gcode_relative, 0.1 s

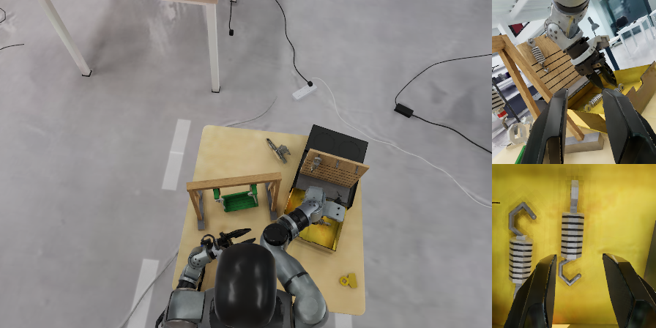R 296 -213 53, -8 -23 -97, -96 27 2, 34. L 203 2 135, 39 -89 24, -74 -46 -49, 26. Camera 9 22 1073, 42 1 -91, 7 -100 2

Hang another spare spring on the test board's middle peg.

T1 G91 G1 X0.0 Y-0.6 Z-2.0 A0.0 B-0.2 C-0.4 S34.1
T2 G91 G1 X0.0 Y0.0 Z0.0 A0.0 B0.0 C0.0 S26.4
